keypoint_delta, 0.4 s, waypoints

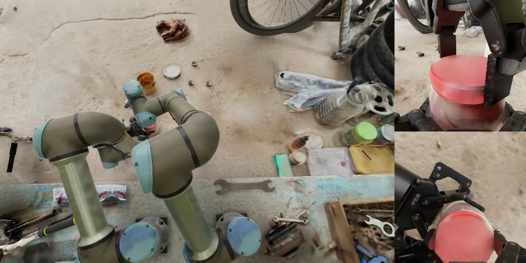R -247 1025 474, 1 100 -1, 49 0 87, 78. L -240 1078 476, 83 35 43, 46 0 -89, 85. Camera 1132, 2 93 38, 100 -2 0

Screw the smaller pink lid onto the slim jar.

R501497499495499491505499508 L500506500493501514507501487
